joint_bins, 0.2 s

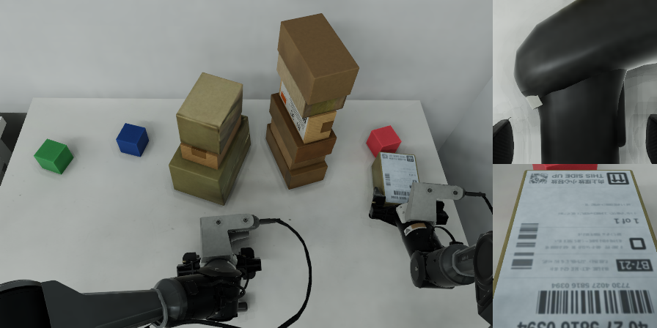R joints -12 108 -26 -8 -50 3, 391 -356 38, 87 -9 -48, -10 -99 0, 93. L joints -64 106 -58 45 42 -103, 255 20 32, 51 4 -86, 8 -100 1, 80. Camera -19 -9 779, 55 -3 -83, -1 -100 3

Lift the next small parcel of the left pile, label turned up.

127 121 134 126 130 129 255 119 117 124 119 145 134 219
